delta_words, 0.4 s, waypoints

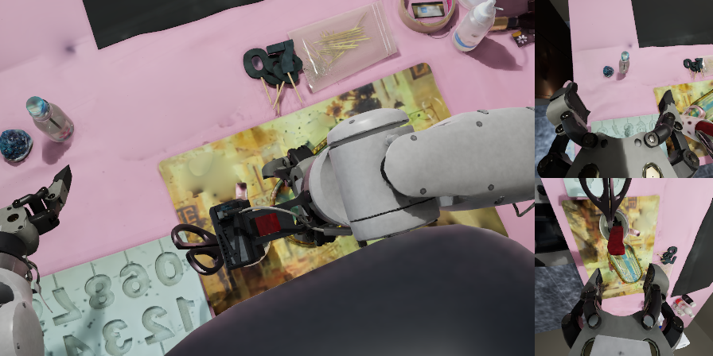R 29 794 147, -29 95 8, -31 -17 94, 76. L -305 788 170, -16 59 79, 97 -4 23, 121. Camera 1005, 0 98 22, 100 0 0

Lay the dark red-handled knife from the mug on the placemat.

R left 6 down 1 near 10 ccw 4 tipright 2 close 1
